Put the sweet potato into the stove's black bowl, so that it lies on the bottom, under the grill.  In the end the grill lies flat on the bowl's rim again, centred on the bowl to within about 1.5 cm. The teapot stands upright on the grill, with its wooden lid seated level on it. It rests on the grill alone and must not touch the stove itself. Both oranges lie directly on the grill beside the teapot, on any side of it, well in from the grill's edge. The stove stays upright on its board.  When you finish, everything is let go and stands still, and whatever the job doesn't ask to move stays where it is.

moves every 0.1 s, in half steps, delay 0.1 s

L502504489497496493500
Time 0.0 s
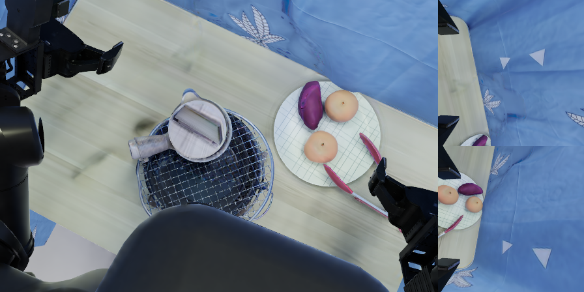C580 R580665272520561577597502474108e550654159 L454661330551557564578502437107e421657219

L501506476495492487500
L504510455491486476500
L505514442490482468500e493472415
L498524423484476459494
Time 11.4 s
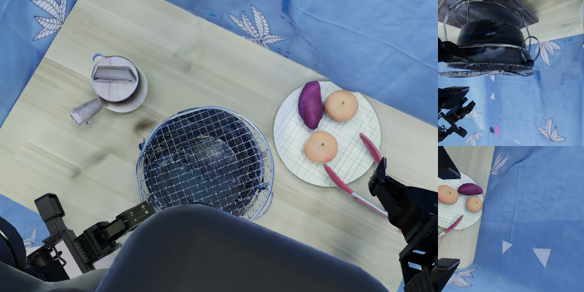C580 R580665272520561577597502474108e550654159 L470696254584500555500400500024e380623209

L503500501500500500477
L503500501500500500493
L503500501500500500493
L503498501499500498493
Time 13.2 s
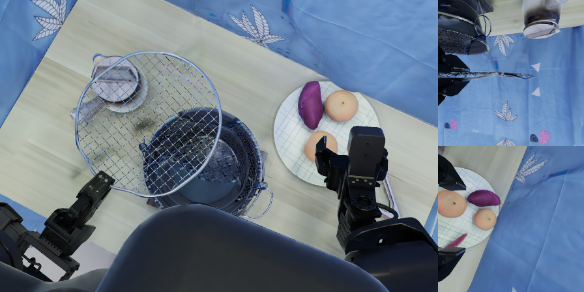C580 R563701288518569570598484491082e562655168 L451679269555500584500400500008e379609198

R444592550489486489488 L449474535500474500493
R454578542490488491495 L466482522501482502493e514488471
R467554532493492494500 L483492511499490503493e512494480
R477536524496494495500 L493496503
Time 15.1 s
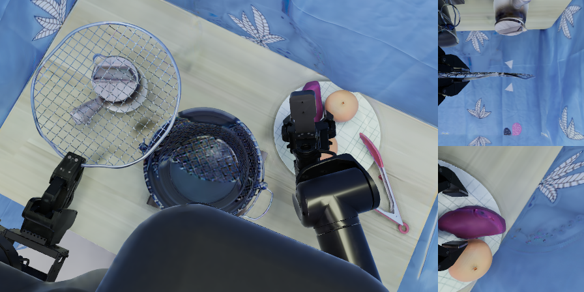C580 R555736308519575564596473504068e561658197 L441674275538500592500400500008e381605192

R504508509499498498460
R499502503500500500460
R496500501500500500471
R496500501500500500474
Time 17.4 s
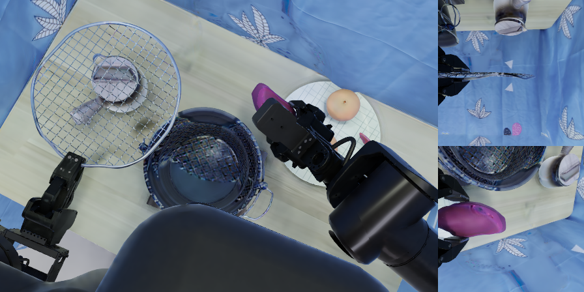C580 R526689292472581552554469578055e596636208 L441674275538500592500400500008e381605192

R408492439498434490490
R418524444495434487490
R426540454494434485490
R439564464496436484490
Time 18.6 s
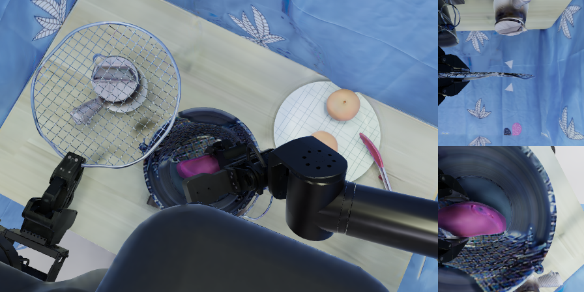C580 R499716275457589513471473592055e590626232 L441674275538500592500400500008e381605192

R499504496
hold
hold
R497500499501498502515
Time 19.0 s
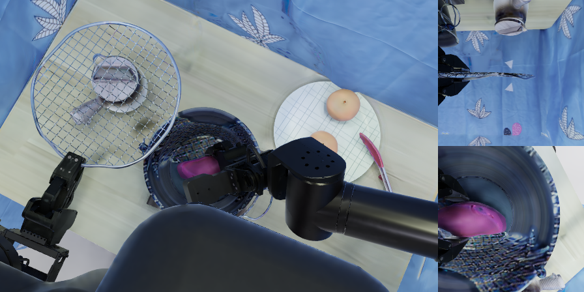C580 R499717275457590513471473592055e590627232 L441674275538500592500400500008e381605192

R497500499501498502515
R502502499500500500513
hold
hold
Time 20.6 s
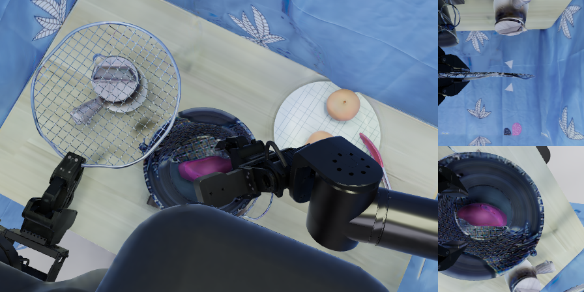C580 R507697274456589514477473594069e600618226 L442674275539500592500400500008e381606193

R585468536498538511508 L540522476499522498493
R597490544497546514508 L553530464499530498493
R611518543494554517511 L572540453500542500493
R619532546493558520507 L587548443500550500493
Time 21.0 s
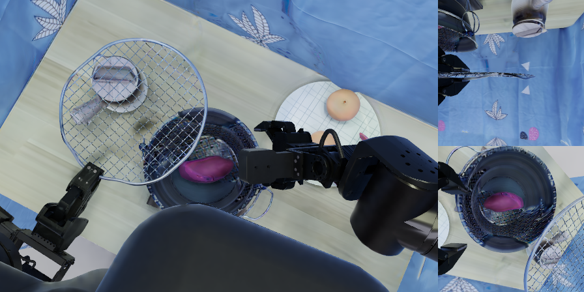C580 R523694281454585524504474597076e608616215 L451678269555500584500400500008e379609197

R621548541491560521509 L581552445500550500493e500544534
R618552540493560522506 L571552451500546500493e505546530
R615558537496560523509e495530444 L547548467500532500493
R616562539495560521506e489536455 L534542476500522500493
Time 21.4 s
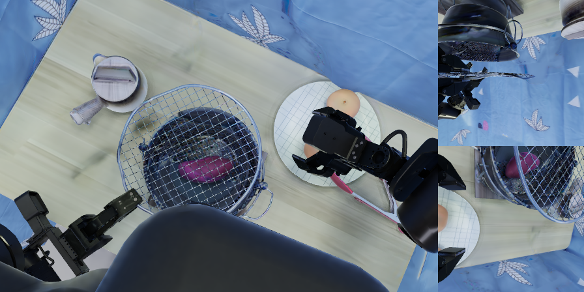C580 R546703290455579541547483587086e610619202 L466688259579500561500400500008e379616204

R609564537495558521507 L517536489500512500493
R601562540497556520505 L506530498
R582554535498546516500 L503524501
R569544529499538513500 L504518499
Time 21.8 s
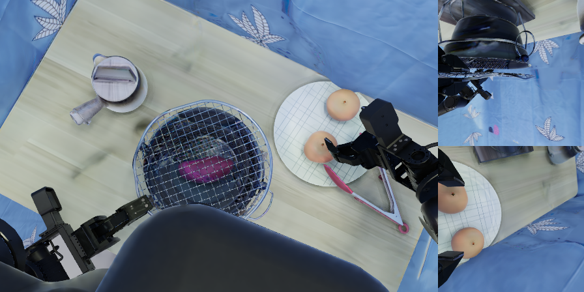C580 R570717299465575557581495558095e607626197 L469696256584501555501400500008e380622207

R548526524500528511500 L502508499
R534518517498520507500
R513506512500510504500
R500500506
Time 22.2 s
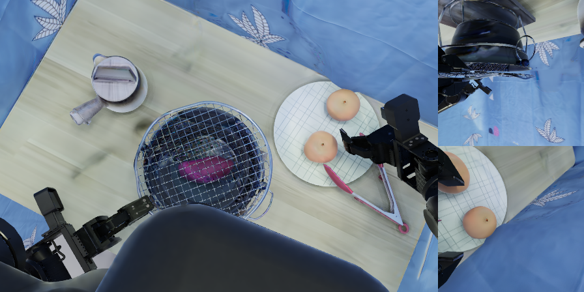C580 R578721302470574561589499545095e605629197 L469696256584501555501400500008e381623206

R495496504
R496496506
R496496506
R496496506
R497496503
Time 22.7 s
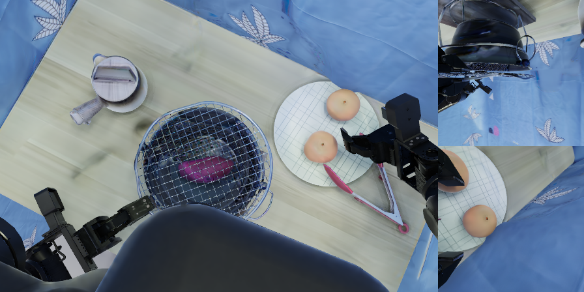C580 R578721302470573561589500545095e605630198 L470696256584500555500400500008e381623206

hold
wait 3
R497508508500508500500 L500502500500500500521
R492514514500516500500 L500502500500500500521
R485534523500526500500 L500500500500500500517
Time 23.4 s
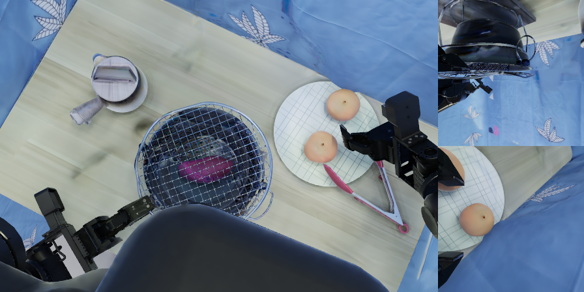C580 R577721304473573563592499540095e603632199 L470697256584500555500400500023e381623206

R483546534500532500500 L500500500500500500505
R479550534498518501500 L491500493
R485546534498506501500 L480500488
R496534529 L463504476
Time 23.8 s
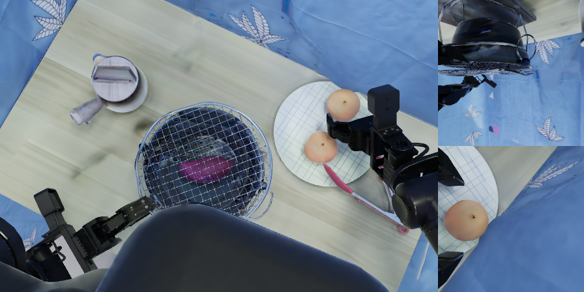C580 R574729311482573566596499526095e596638203 L469696256584499555499400500027e381623206

R495528521 L450504470
R497522514 L444512477497492503500
R498518511 L441516491496484506500
R498510505500500500460 L440524512493470509508
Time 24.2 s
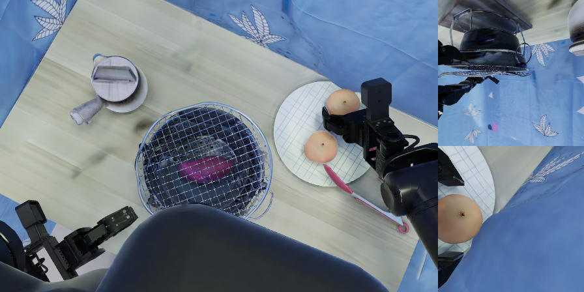C580 R573734315483573567597500526095e591641209 L460697251582500558500400500028e380619204

R500504500500500500460 L439532530490458513508
R501504497498498501460 L438540550488448513514e541506439
R501504497497498499477 L436546566489444515510e553518437
R501504497499500498481 L440548590491440516515
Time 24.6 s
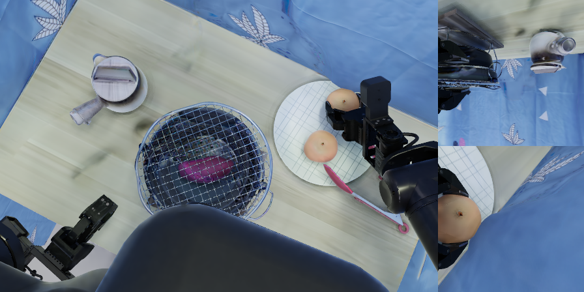C580 R573734316482573566597500526065e590641210 L446705261555513583507401511042e388621194

R500504496499500498481 L447550606493440516511
R500504496500500500481 L459540610494442513515
R500504496 L462534607495446515510
R500504496 L470526589496454512506
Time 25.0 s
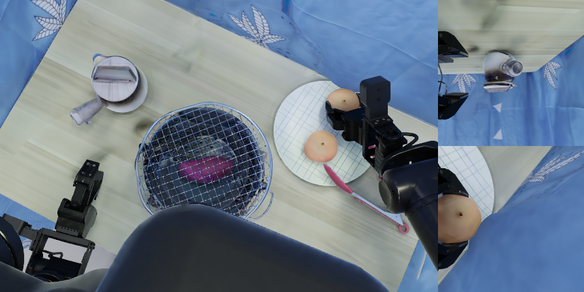C580 R573735316482572567597500526065e590641210 L437715279520522595512403520056e400630189

R499502498 L476520576497462510500
R499502498 L479516551498472505500e520542535
L485508538500480504500e499532541
L499504520499494503500
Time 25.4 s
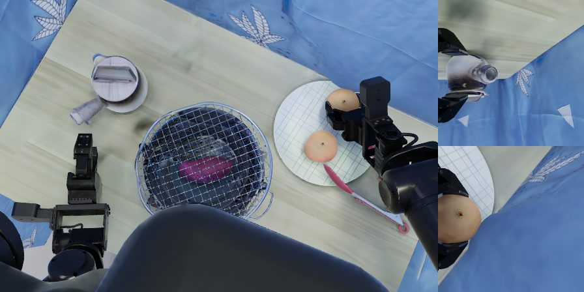C580 R573735316482572567597500526065e590641210 L430719292492525596512404526059e409640192

L505502507
hold
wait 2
R501490497 L493506516500504500500
R501480497 L490512530500506500500
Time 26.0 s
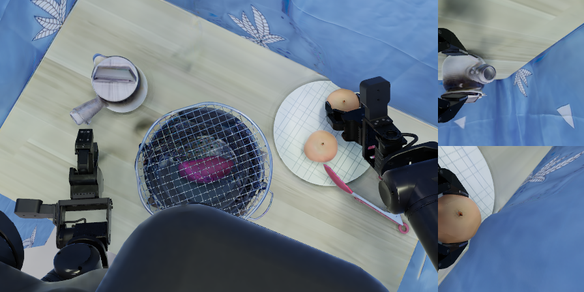C580 R573735316482572567597500526065e591641210 L431719293492526596512404526059e408642195

R498456501500498500490 L485516555501506502500
R491436505502496499490 L488518569501506502500e480522559
R470412505504486499490 L490514568e486524557
R450402498504478499490 L497510559
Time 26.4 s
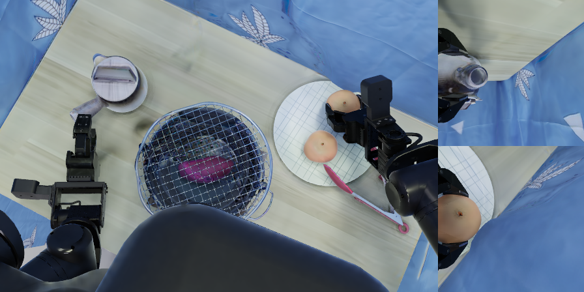C580 R571728313480574564596500529065e596637207 L429722304496526597513404526059e405644202

R425398490501468497490 L500512543
R410400484501460497490 L497508537
R401402483502456499490 L496506527
R403406482500454500490e514474518 L496504523
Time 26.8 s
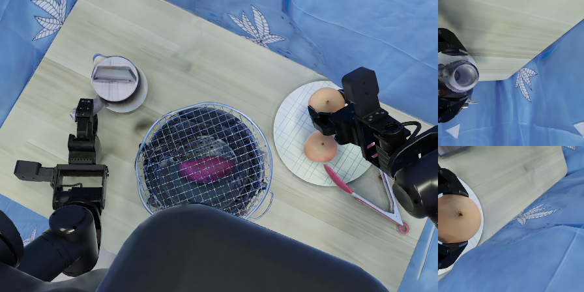C580 R552708307464576555584500555065e603629207 L429724312497525597513404526059e406648209

R400408481498452501490e508476527 L498504511500498500460
R400404485501452502490 L498502507500498500460
R392412482501448504490 L498502501500500500463e492500512
R388424477500446506490 L498500501500500500479e490498513
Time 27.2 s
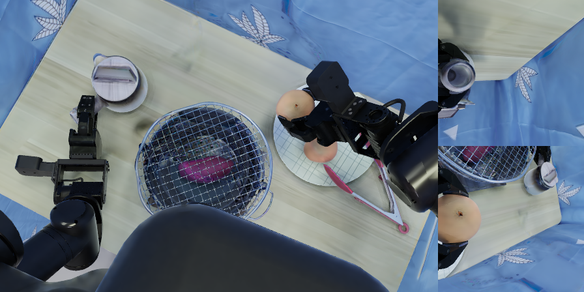C580 R532692301447577535559504580065e603625213 L429725314496525597513404526033e406648210

R381446471502448506490 L498500501500500500479
R379462470506450504490 L498500501500500500479
R375480465508454503490
R380490467510460505490e455522543
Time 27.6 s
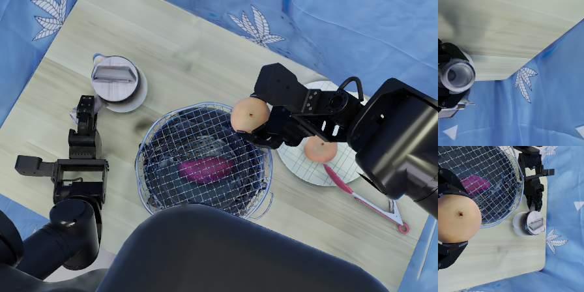C580 R508686293436575515528504596065e599624224 L429725314496525597513404526033e405648211

R398500469508466503490e455524534
R413504474506474504490
R438508483506482504490
R453512488505486502490
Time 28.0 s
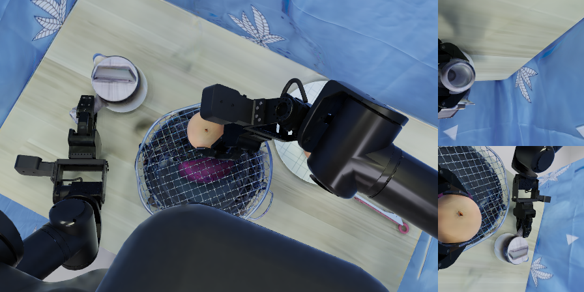C580 R492687288433574506510501599065e592627229 L429725314497525597513404526033e405648212

R477518496503492501490
R487516501
R498514505
R495508504
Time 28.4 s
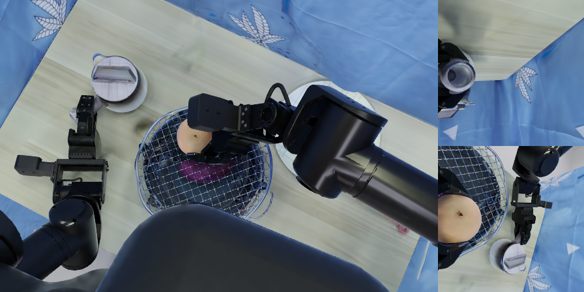C580 R489692286432573503505501600065e589629231 L428725314497525597513404526033e405648212

R495502504
R497500503 Le495500508
R496498501 Le495500508
R496496501
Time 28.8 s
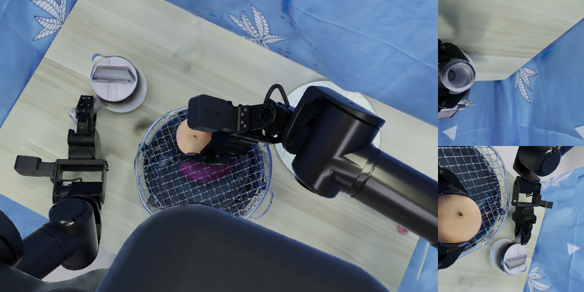C580 R488693286432573503505500600065e589629231 L428725314496525597513404526033e404648212

R496496501
R497496503
R499498503
R499498503
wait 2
